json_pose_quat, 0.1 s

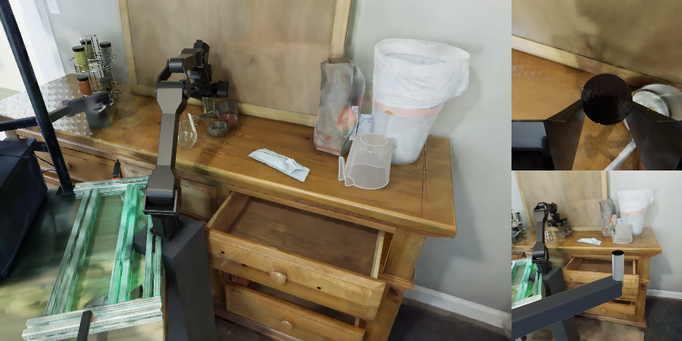R 551 211 64, 54 20 -82, 35 -94 1, 38. Camera -513 -507 591, 75 36 -56, 43 -90 0
{"arm": {"position": [0.551, 0.211, 0.064], "rotation": [0.051, -0.938, -0.169, -0.298], "gripper": 0.038}}

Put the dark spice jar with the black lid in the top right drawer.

{"arm": {"position": [0.552, 0.211, 0.066], "rotation": [0.051, -0.937, -0.169, -0.300], "gripper": 0.000}}
